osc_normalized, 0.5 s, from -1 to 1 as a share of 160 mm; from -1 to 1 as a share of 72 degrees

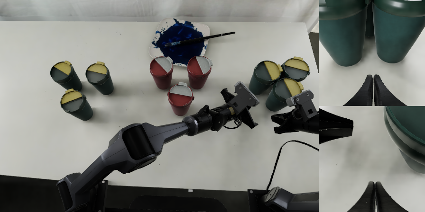R 280 -336 74, 40 48 -78, 49 -83 -26, 0. L 336 -255 72, 48 -71 -52, -82 -57 2, 0. Camera -2 -13 843, 38 10 -92, 6 -99 -8

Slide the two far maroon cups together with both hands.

[0.082, 0.646, -0.052, -0.109, 0.006, 0.181, 1.00, 0.087, 0.716, 0.427, 0.058, 0.056, -0.053, 1.00]
